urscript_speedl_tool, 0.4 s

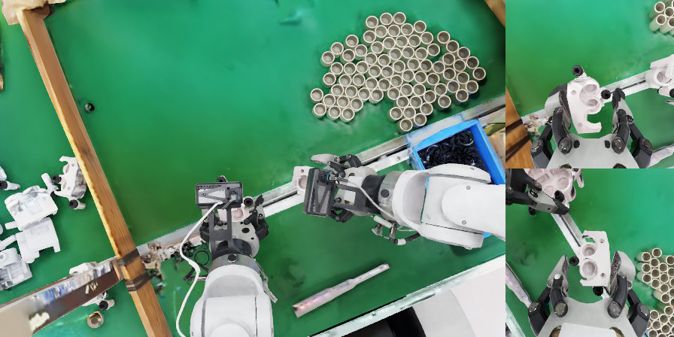R 98 739 6, -69 71 13, 17 -1 99, 78. L -42 742 -30, -4 77 63, 100 0 6, 74. Camera 820, -1 100 4, 100 1 0

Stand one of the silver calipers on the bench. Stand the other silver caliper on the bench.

speedl(in_tool([-0.072, -0.073, -0.071, 0.00, 0.00, 0.01]), a=5) # right
rq_move(176) # right
speedl(in_tool([-0.091, 0.080, -0.075, 0.00, 0.00, 0.00]), a=5) # left
rq_move(184) # left
